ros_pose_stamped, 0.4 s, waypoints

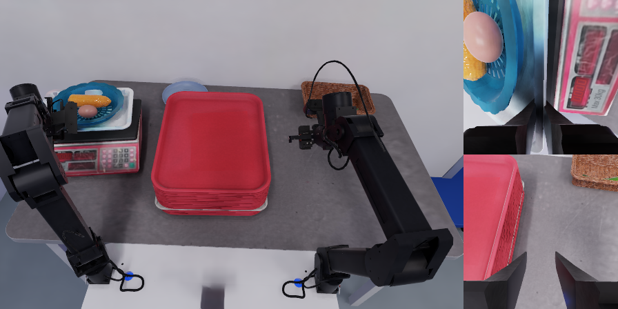R 306 -253 247, 64 9 -77, 13 -99 0, 37. L 379 508 154, 55 17 -82, -81 -13 -57, 6. Camera -273 -23 840, 65 -1 -76, 3 -100 4
right_pose: {position: {x: 0.3057, y: -0.2527, z: 0.2468}, orientation: {x: -0.938, y: -0.062, z: -0.341, w: 0.024}}
right_gripper: {position: 0.0369}
left_pose: {position: {x: 0.3792, y: 0.5078, z: 0.1537}, orientation: {x: -0.732, y: 0.610, z: -0.166, w: 0.254}}
left_gripper: {position: 0.0055}

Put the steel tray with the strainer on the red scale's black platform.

right_gripper: {position: 0.0367}
left_pose: {position: {x: 0.3893, y: 0.5048, z: 0.1155}, orientation: {x: -0.713, y: 0.625, z: -0.208, w: 0.240}}
left_gripper: {position: 0.0000}
